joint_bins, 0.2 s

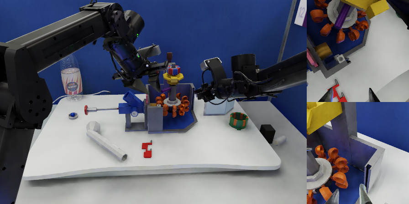R joints 6 100 67 8 -27 -10, 501 -173 113, 74 53 -41, 56 -83 -6, 21. L joints -30 122 132 -69 14 -11, 408 -10 166, 24 -49 -84, -47 -81 34, 40. Camera -209 29 465, 88 -6 -48, -7 -100 0

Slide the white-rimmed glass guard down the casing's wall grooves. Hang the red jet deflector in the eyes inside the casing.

123 128 138 110 139 132 61 117 111 98 136 107 112 117
